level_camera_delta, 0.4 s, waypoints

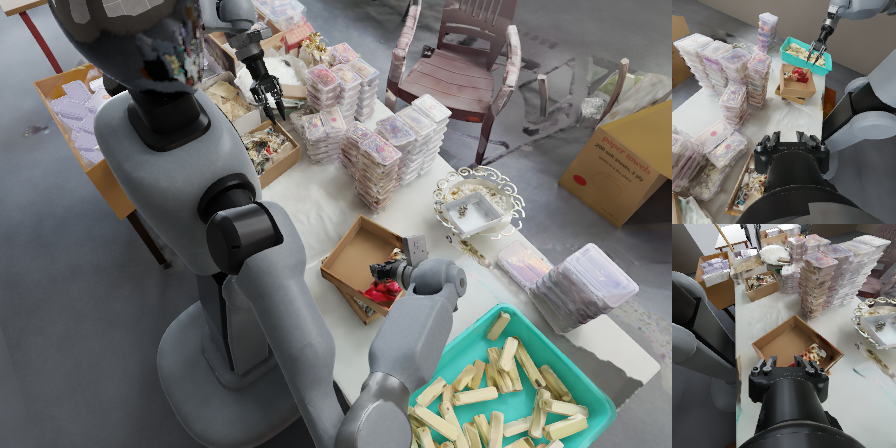R 114 1025 529, -28 79 54, 94 13 30, 39. L -159 948 961, 36 77 -53, -59 -25 -76, 38. Camera 1220, 1 84 54, 100 -1 0

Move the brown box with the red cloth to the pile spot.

R475509510478453495483 L601507400507514497484
